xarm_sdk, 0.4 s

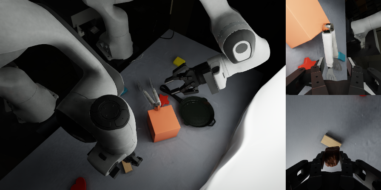R 448 -139 96, 0 0 -100, -100 -9 0, 31. L 401 169 141, -57 -63 -52, -62 -8 78, 46. Camera 585 -200 701, -36 39 -84, 73 68 0
right.set_servo_cartesian([447.7, -138.8, 96.4, -179.9, -0.1, -84.6])
right.set_gripper_position(311)
left.set_servo_cartesian([400.9, 168.8, 140.8, 124.0, -20.1, -55.3])
left.set_gripper_position(462)

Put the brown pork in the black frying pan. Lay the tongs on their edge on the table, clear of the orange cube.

right.set_servo_cartesian([447.7, -138.8, 96.3, -179.9, -0.1, -84.6])
right.set_gripper_position(0)
left.set_servo_cartesian([409.4, 165.6, 121.6, 112.2, -23.1, -57.2])
left.set_gripper_position(483)
